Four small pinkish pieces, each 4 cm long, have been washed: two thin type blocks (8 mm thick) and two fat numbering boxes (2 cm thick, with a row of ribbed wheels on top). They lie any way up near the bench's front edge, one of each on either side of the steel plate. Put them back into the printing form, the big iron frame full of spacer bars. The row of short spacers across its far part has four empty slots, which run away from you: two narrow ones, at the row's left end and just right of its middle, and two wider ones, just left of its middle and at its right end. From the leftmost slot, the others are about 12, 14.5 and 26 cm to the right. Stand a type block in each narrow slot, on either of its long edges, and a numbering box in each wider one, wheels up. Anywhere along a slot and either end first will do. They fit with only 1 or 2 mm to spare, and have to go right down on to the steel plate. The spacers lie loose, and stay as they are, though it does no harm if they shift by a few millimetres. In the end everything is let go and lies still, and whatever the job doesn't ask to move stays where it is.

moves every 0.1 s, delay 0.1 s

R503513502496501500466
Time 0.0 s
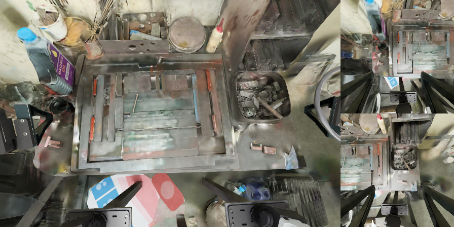C575 R582575275496589546600502504098 L430575270499590544600499506098

R505526503493501500466
R512547504489503500484
R518560505487504499500
R521567499485506499500
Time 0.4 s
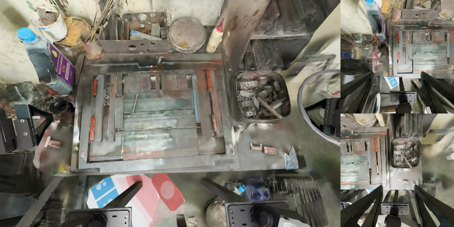C575 R583585276495592538600504503065 L430575270499590544600499506098

R522569494485506498500
R520566487486505498500
R519564482487505497500
R517561477487504498500
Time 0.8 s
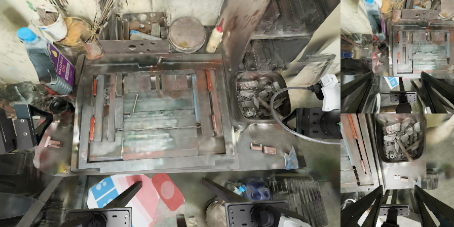C575 R589609273497598522600504496065 L430575270499590544600499506098

R515560473487504498500
R513558468487504498500
R510557464487504498500
R508543470490503498500
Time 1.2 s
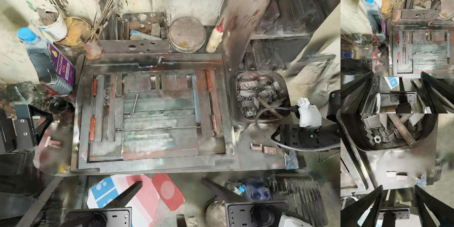C575 R592630264499600507600502490065 L430575270499590544600499506098

R506530478492502499500
R506514490496501498500
R505506496
R505502500
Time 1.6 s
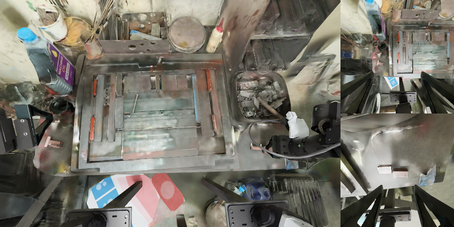C575 R593639257499600498599501488065 L430575270499590544600499506098

R504501500
R504501500
R503501500
R503501500
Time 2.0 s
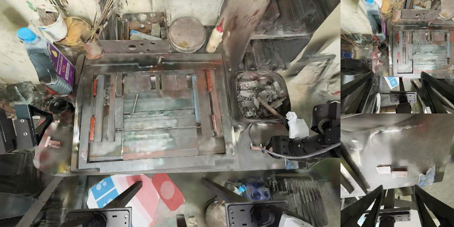C575 R594639257500600498599500488065 L430575270499590544600499506098

R502501500
hold
hold
hold
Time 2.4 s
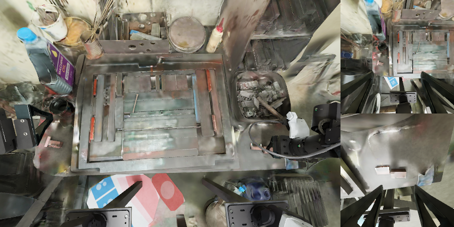C575 R594640257501600498599499488065 L430575270499590544600499506098

hold
R500505501
R501511502
R501516502
R500517501499501501500
R500515501
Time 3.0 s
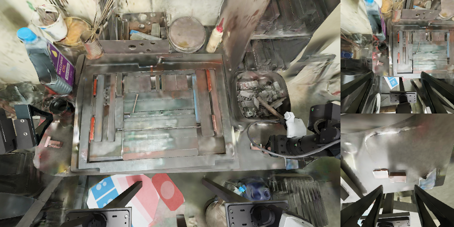C575 R595644258501600499599499488065 L430575270499590544600499506098

R500511500
R500509500
R499508500
R499509500
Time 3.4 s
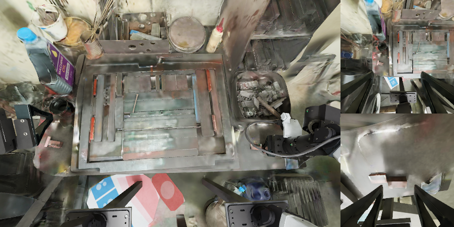C575 R595648258501600499599499487065 L430575270499590544600499506098

R499506499
R499506499
R499506500
R499504500
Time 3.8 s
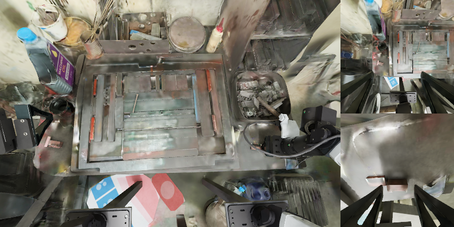C575 R595650258501600498599499487065 L430575270499590544600499506098

R499502500
hold
hold
hold
R499500501500501501460
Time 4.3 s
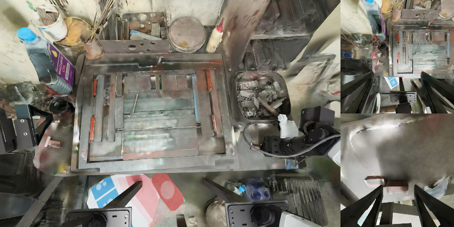C575 R595651258501600498599499487065 L430575270499590544600499506098

R499500500500501501460
R499499501500501501460
R499499501500501500460
R500499501500501500460
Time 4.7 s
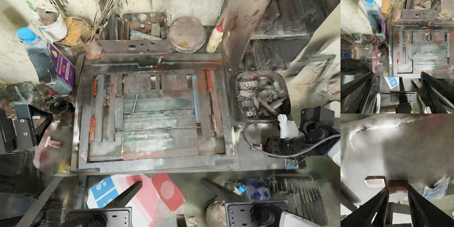C575 R595651258500600498599499487041 L430575270499590544600499506098

R500499500500500500460
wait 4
R503483509504500499490 L510505500500499498460
R506466516507500497490 L519510499501499496460
R502448520508502498490 L540519504503497492468
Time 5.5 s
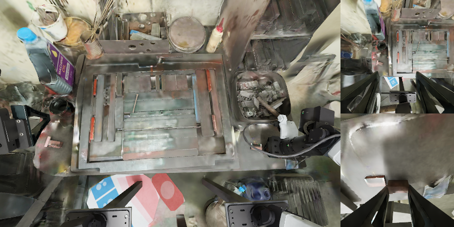C575 R595650257500600496599500487041 L432576270500590543600498505069

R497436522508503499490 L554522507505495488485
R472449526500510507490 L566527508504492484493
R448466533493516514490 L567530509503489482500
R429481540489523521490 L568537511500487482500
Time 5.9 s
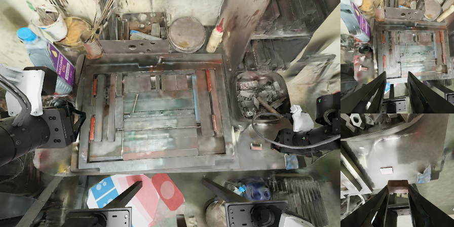C575 R591633261497600494599502483027 L451585274511587548599487501045

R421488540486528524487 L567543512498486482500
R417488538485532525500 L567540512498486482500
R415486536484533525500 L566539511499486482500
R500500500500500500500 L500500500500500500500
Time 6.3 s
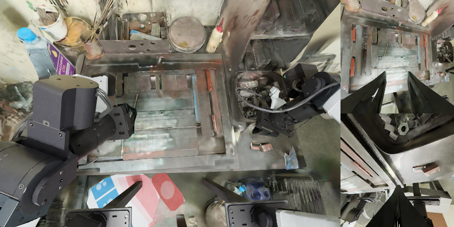C575 R568630273474595481590516460000 L477598280525582551595468505045

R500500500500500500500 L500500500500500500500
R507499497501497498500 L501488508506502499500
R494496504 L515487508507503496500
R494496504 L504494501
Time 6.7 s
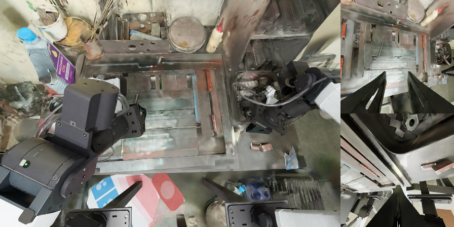C575 R566631273471593479588517455000 L479601280525582551594467507045

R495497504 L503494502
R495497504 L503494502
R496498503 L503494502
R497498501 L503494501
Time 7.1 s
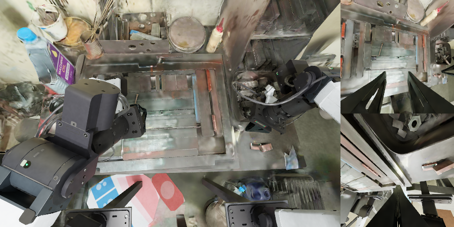C575 R565630274471593479588517455000 L479601280525582551594467506045

R498499500 L503494501
L502495501
L502495501
L501495501
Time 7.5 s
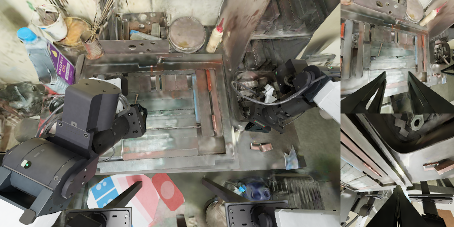C575 R565630274470593479588518455000 L480601281526582551594467506045

L500495501
L500495501
R505499494503497500540 L500495501
R510498489505494501540 L500496501
R525498483510486502540 L500498500
R539498479516479502525
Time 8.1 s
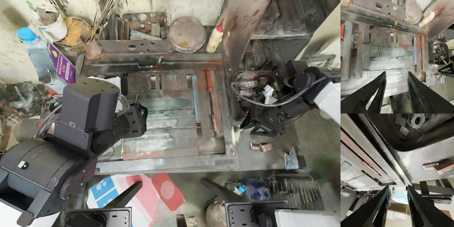C575 R565630272470593479589519458044 L480600281526581552594466506045

R547499477519474501516
R546501475520469500500
R545504473520465498500
R545505471520463496500
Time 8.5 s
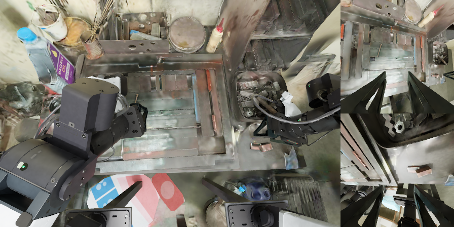C575 R579629267469595490594528479064 L480600281527581552594466506045

R538509474517466495500
R531513479515469495500
R519522488509477496500
R512527494505484497500
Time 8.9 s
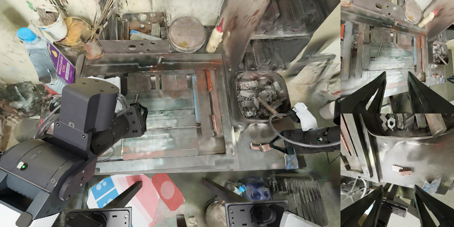C575 R591632262473596500596527511064 L480600281527581552594466506045

R505524495502490498500
R502522493498495499500
R501515491498497500500
R501511491
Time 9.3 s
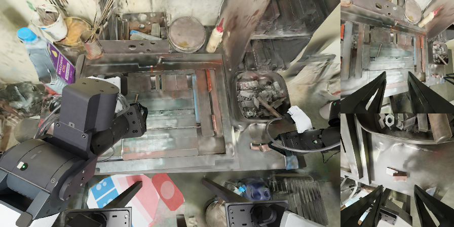C575 R593637263474597502595524521064 L480600281527581552594466506045

R501508491
R501507492
R501507492
R501507492
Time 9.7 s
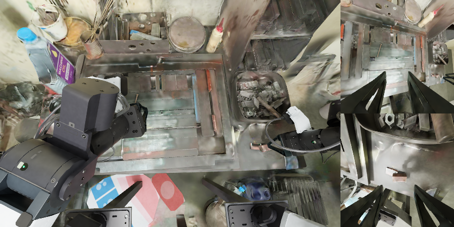C575 R593638263474597502594525522064 L480600281527581552594466506045

R501506493
R502503496
R501502498
hold
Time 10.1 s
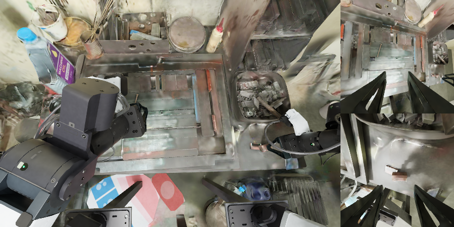C575 R593639261474597501594525523064 L480600281527581552594466506045

hold
hold
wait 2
R499505500499501499500
R498510500
